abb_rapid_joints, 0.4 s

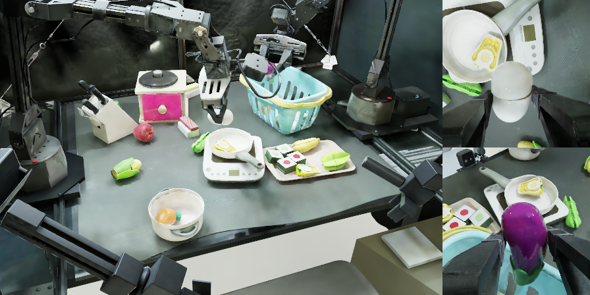R joints -55 -1 41 69 86 -131, 79 -162 187, -69 64 -33, 68 74 2, 32. L joints -22 10 -2 12 73 0, -117 47 187, 12 -22 -97, -89 40 -21, 31. Camera -880 302 635, 79 -27 -56, -32 -95 0
T_ROB_R: MoveAbsJ [-54.8,-1.5,40.8,68.5,85.5,-131.5], vmax, fine, tool0;
T_ROB_R: g_MoveTo 32.5;
T_ROB_L: MoveAbsJ [-21.6,9.5,-1.7,11.7,72.8,0.4], vmax, fine, tool0;
T_ROB_L: g_MoveTo 31.2;

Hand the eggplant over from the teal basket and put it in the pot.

T_ROB_R: MoveAbsJ [-50.3,2.8,44.3,87.5,93.3,-138.3], vmax, fine, tool0;
T_ROB_R: g_MoveTo 13.9;
T_ROB_L: MoveAbsJ [-13.7,17.1,-21.3,11.7,84.9,-2.7], vmax, fine, tool0;
T_ROB_L: g_MoveTo 17.2;
